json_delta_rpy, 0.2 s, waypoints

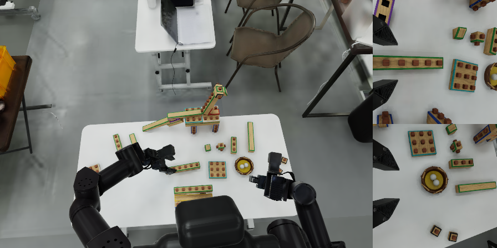R 311 -299 231, 34 -1 -94, -23 -97 -8, 47. L 454 93 98, 6 -52 -85, -99 -12 0, 57. Camera 7 38 1464, 45 -2 -89, -7 -100 -1

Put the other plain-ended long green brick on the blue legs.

{"right": {"position": {"x": 0.1, "y": 0.1, "z": 0.2}, "rotation": {"roll": 0.0, "pitch": -0.1, "yaw": 0.0}, "grip": 0.46}, "left": {"position": {"x": -1.0, "y": -0.2, "z": -11.2}, "rotation": {"roll": 0.5, "pitch": 0.5, "yaw": 0.0}, "grip": 0.56}}
